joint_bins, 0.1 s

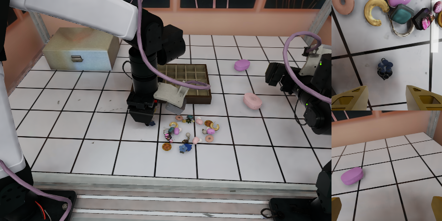R joints -5 90 12 65 2 7, 362 -337 101, 97 -11 -22, -13 -98 -11, 93. L joints -46 107 74 -57 0 54, 236 66 48, 1 0 -100, -98 18 -1, 33. Camera -151 4 468, 69 3 -72, 3 -100 -1

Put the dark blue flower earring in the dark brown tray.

128 128 128 128 128 128 255 128 130 126 132 129 128 83
